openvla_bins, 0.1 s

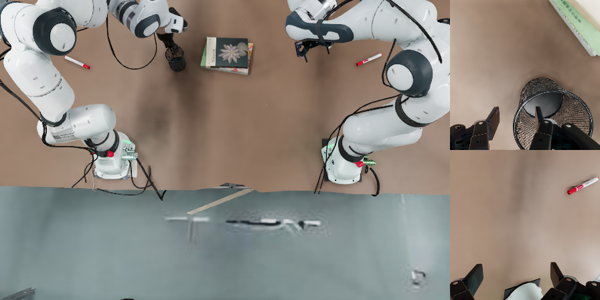R 395 -400 1185, 46 45 77, 89 -23 -39, 87. L -261 -483 1331, 0 22 97, 64 75 -17, 48. Camera 1268, 0 -23 -97

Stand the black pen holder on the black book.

149 125 131 125 126 150 255 128 128 128 128 128 128 141
